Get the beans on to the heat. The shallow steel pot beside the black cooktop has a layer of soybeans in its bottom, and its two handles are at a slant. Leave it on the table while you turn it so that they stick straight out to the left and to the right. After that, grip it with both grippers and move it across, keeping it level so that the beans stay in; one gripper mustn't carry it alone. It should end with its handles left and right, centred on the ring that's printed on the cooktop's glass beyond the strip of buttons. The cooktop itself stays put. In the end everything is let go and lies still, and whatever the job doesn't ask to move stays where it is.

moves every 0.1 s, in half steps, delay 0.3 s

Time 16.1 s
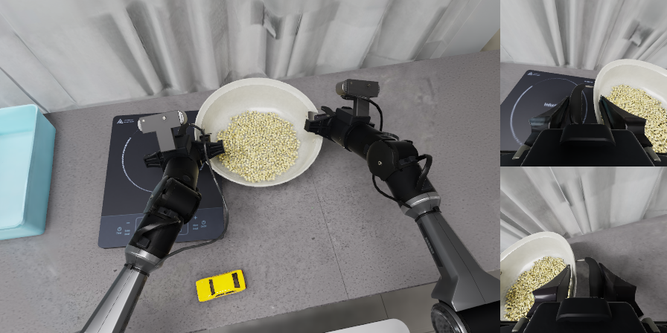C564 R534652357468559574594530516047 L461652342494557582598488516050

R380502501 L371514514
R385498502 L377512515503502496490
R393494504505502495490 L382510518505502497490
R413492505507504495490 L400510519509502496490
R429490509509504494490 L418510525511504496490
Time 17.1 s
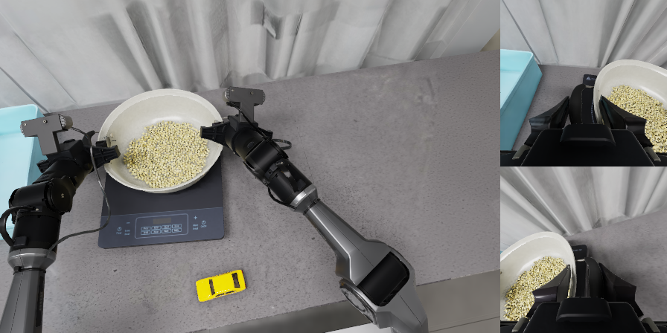C564 R485660354467564570593533515047 L412658339492563577598491518051

R515506517511502494490 L506524534513502494490
R517504516509502494490 L508522532513502494490
R520502514510502492490 L511520529511502494490
R520502512508502491533 L511520527509502494529
R520502512508504491533 L511520527507502493529
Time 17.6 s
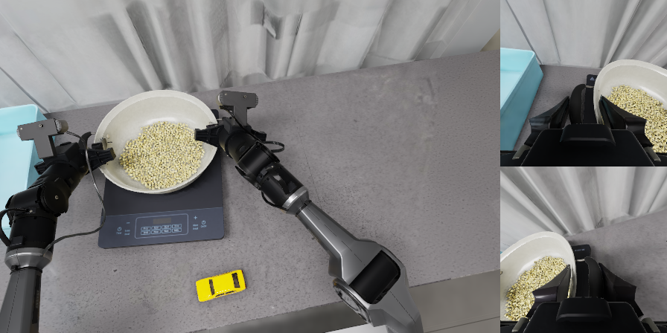C564 R483661355466561572593533516047 L410659340492560580598490517051

R520500512505504493525 L513520525507500493523
R520502512502506498506 L531526527504502489505
R514502511502506500500 L539524522503504486500
R511502508500506502500 L534520515501504486500
R505498507 L525510507500500488500
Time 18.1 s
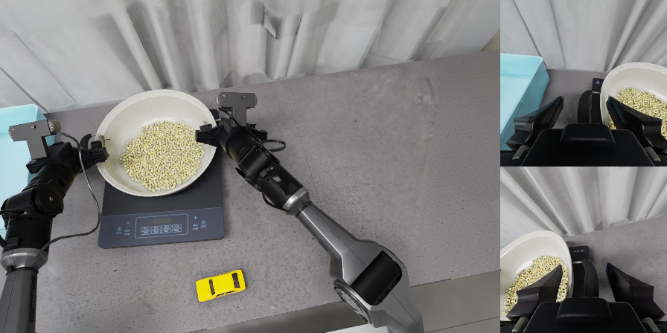C564 R484661356468560573594528519079 L406659341489557582598493518078

R502488500500502502520 L512490500502498490520
R501478494502500502520 L505476493502498492520
R504452478500500500509 L497450475501498496510
R507428463 L494422458
R511414435 L493400431
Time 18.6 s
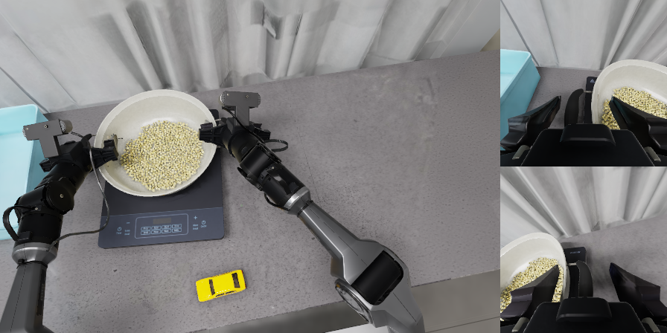C564 R486661357470560574595528516094 L410662343493557582598489516093

R515410413 L491394411
R517432403 L493416401
R519458404 L500444398
R514488427 L503474421
R512504451 L505490444494502497500
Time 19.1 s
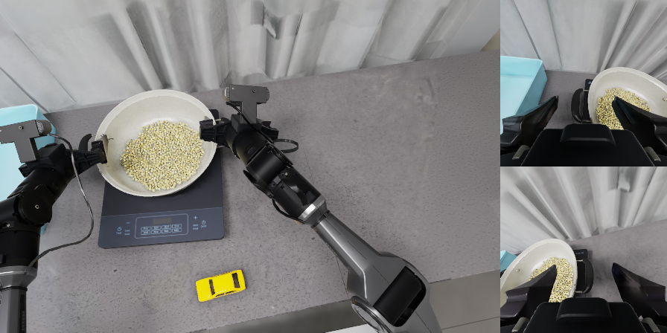C564 R489642345469558575594529517099 L410645331493556583598488517098

R505516476495500495500 L502500470495502495500
R498522491495500495500 L501508484495500495500
R494524499495500495500 L500510492
R494526499495500495500 L501510494
R494526499495500493500 L499508496
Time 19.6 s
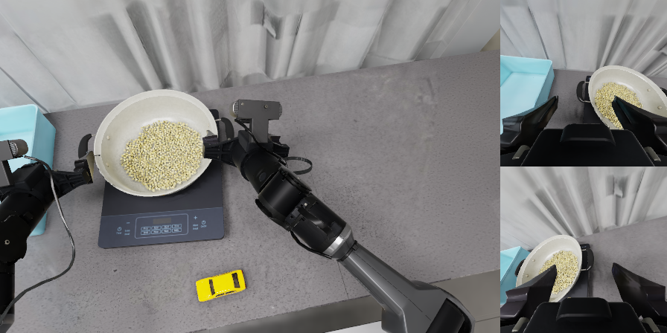C564 R492637335468557575594530517099 L410640320493556583598489516098

R494526499495500495500 L499506496
R494522499 L499506496
R494518501 L500504498
R496514501
R498508500
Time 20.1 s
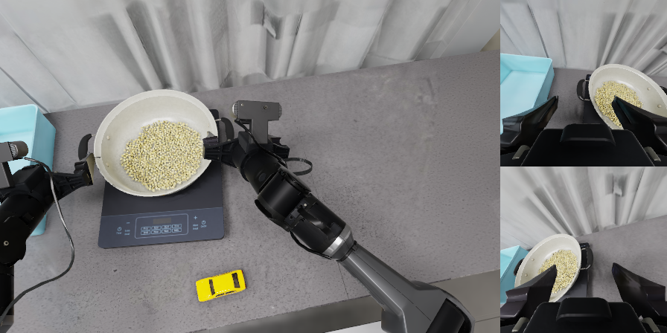C564 R492638334469559575594530516099 L410641320493557582598488516098

R498502500
hold
hold
hold
hold
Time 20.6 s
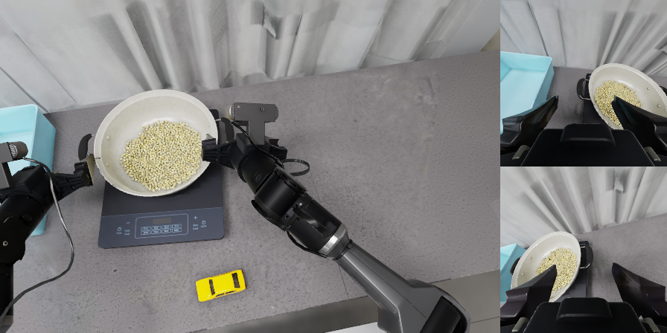C564 R492640334469560574594529516099 L411641319493557582598487517098

hold
hold
hold
hold
hold
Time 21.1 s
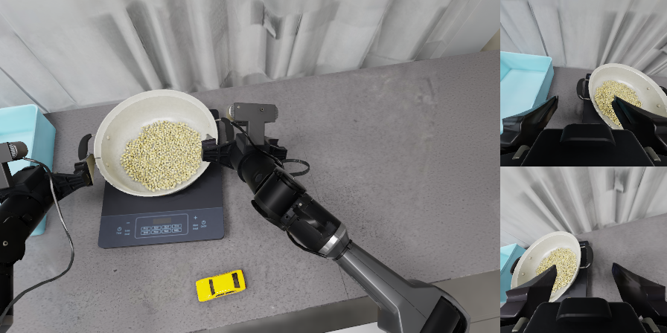C564 R492640334469560574594529516099 L411641319493557582598487517098

hold
hold
hold
hold
hold
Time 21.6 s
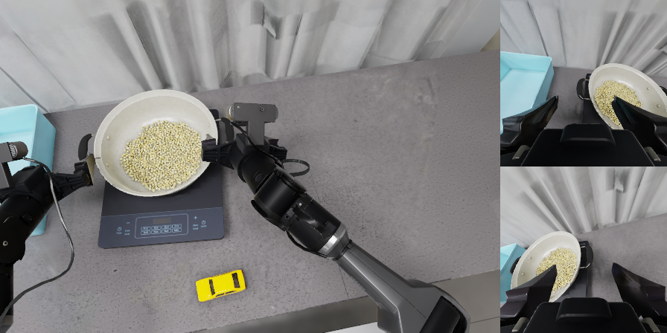C564 R492640334469560574594529516099 L411641319493557582598487517098

done
